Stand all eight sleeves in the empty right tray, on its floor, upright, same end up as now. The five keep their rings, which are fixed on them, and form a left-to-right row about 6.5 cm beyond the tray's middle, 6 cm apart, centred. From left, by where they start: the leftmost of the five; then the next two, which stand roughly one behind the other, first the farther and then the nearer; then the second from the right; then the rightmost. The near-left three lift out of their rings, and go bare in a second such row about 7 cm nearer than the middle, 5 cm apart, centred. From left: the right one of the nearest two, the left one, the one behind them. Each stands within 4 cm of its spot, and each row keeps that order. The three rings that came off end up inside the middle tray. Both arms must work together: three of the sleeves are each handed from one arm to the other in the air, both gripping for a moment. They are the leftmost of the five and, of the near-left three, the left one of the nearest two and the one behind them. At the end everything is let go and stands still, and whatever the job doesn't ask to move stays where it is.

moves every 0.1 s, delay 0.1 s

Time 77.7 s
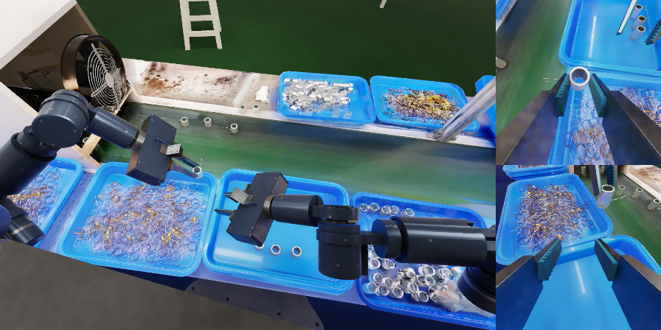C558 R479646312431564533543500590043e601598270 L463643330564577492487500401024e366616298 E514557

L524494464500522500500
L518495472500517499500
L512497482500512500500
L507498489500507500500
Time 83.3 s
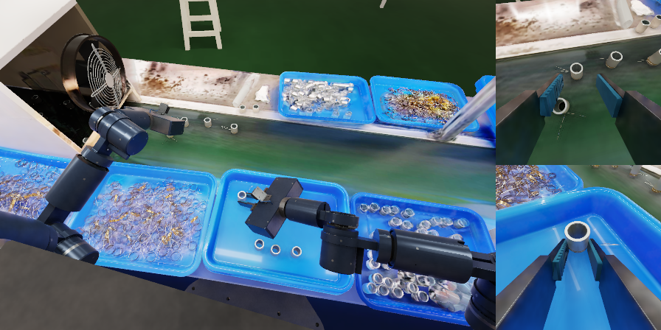C558 R493666323436564543556500583034e605608261 L435659396525571566593501464043e389629287 E514557

L504518518
L507522522
L506515516
L504508510
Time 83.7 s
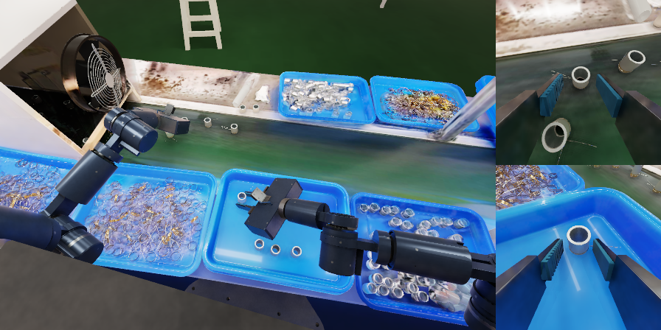C558 R492666323436564543556501583039e605608261 L437667404525571566593501464043e391628290 E514557

L502504505
hold
hold
hold
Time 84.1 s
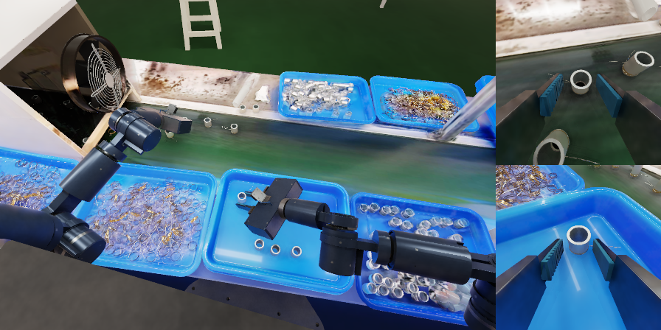C558 R492666323436564543556501583039e605608261 L437668405525571566593501464043e392628291 E514557

R502491498 L500500500499500500476
R504483497 L500500500499500500476
R506472497 L500499500500500500492
R508465498 L500500500500500500494
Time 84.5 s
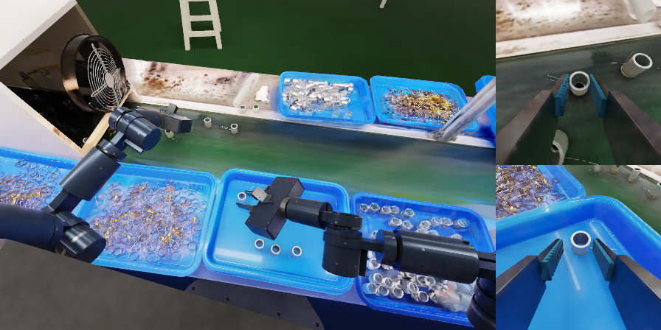C558 R493659321436564543556500583039e609607261 L438667405525571566593500464025e392628291 E514557

R524476499500504500500 L500500500500500500494
R538488499500507499500 L500500500500500500494
R553493498499509498500 L500500500500500500504
R564495497499511498500
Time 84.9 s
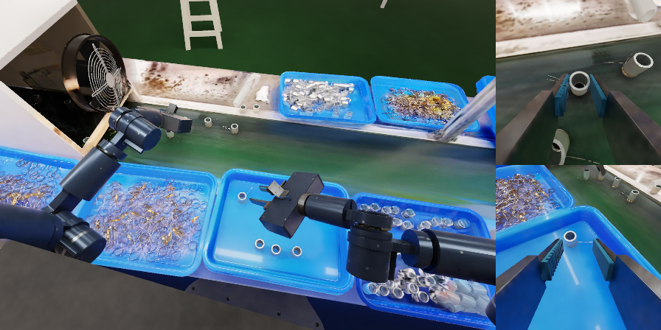C558 R509651320441565547563501578039e619605257 L438667405525571566593500464025e392627292 E514557

R567494498499512499500e540508465 L500492500
R568495498499512499500e537506464 L499483500
R568496497499512499500 L499470495
R568495497498512498500 L500460490
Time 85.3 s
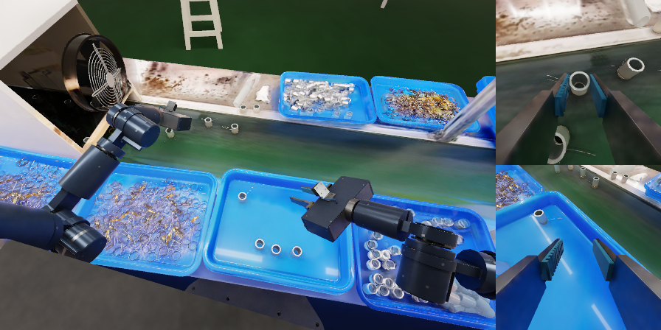C558 R538649319451567556576501565039e636606244 L438661404526571566593500464025e392627292 E514557

R568494497498512498505 L513471478500505500500
R567494497499512499505 L525486467500509500500
R564495497499512499500e526491463 L535495457500512500500
R561495497498511499500e522490465 L543499451500514500500
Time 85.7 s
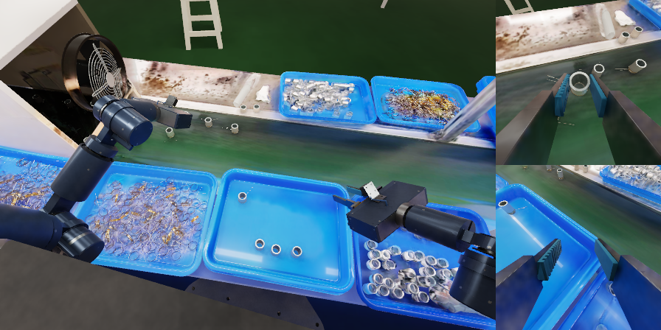C558 R567646319464569563587500549043e650601230 L447651392533570563588500453025e392629290 E514557

R549497497498509499500 L545500449499514500500
R538497498499507500500 L544500449499515500500
R526497499500504500500 L544500449500515500500
R516498499500503499500 L544500449500514499500
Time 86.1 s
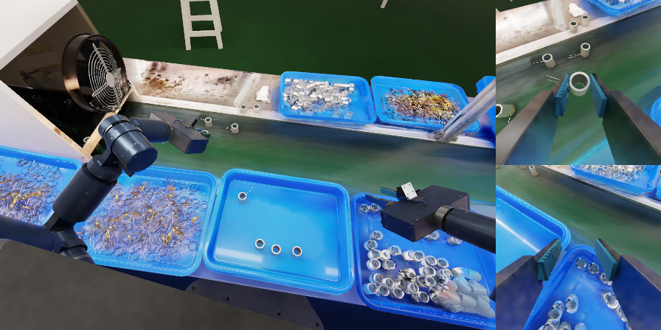C558 R584645318472570565592500539043e656598220 L467651369546571553575500434025e394632283 E514557

R507499499 L545499449500515499500
L544499449500515500500
L544499449500514500500
L544499449500514500500
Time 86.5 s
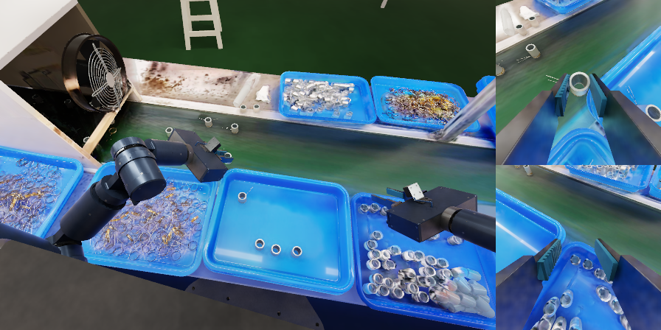C558 R585645317472571565592501539043e657597219 L487651346557571541558500419025e398634278 E514557

L543499451499514500500
L541499453499514500500
L533502462500511500500
L526505470500508500500e518502482
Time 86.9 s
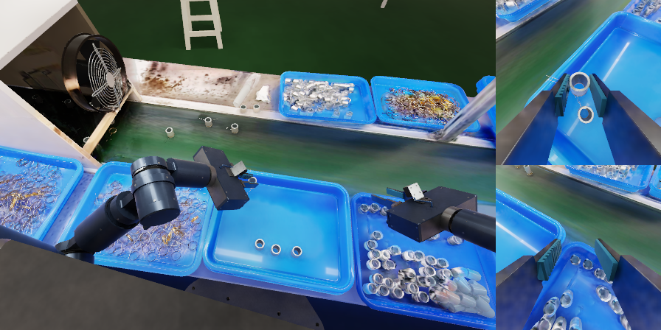C558 R585645317472571565592501539043e657597219 L504651327564571529541499409025e405635274 E514557

L514518484500504500500e510504476
L505529494
L501524498
L500515499
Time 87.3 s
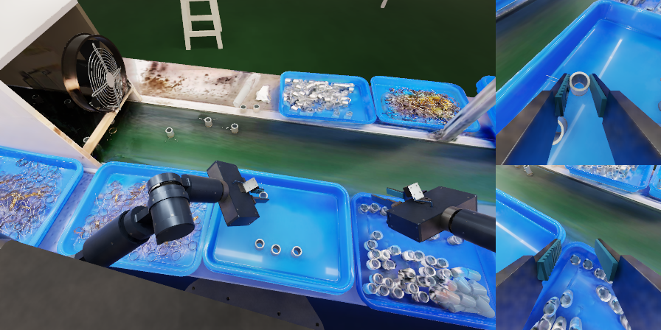C558 R585645317472571565592500539043e657597219 L509660322566571526538499407025e407636267 E514557

L500507500e502501490
Le504500492
hold
hold
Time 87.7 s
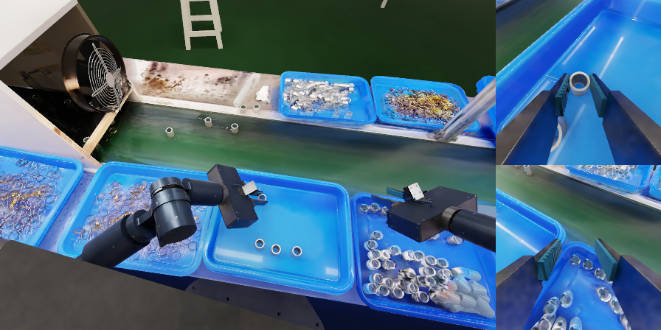C558 R585645317472571565592500539043e657597219 L508662322566571526537500407025e406637265 E514557

hold
L500499500500501500514
L500499500500501500513
hold
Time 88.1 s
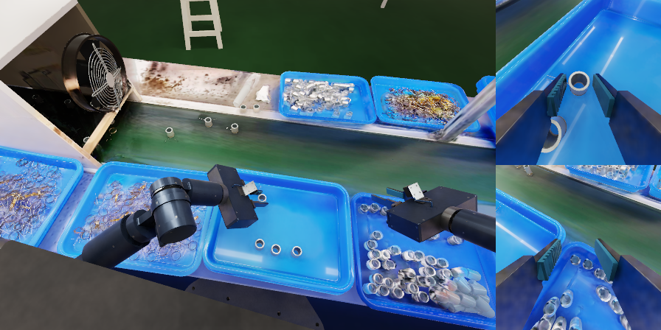C558 R585645317472571565592500539043e657597219 L508662322566571526537499407038e406637265 E514557

hold
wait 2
L498491499
L496483498
L493479499
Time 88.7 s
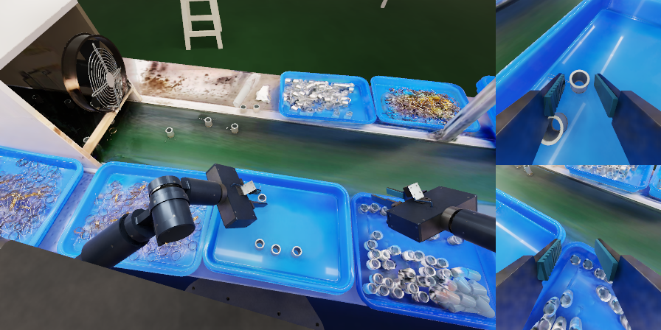C558 R585645317472571565592500539043e657597219 L507660321565572525537499407038e407637265 E514557

L492477500500499500500e511499495
L481487510500494500500e505500488
L470496520500490499500
L457500529500487500500
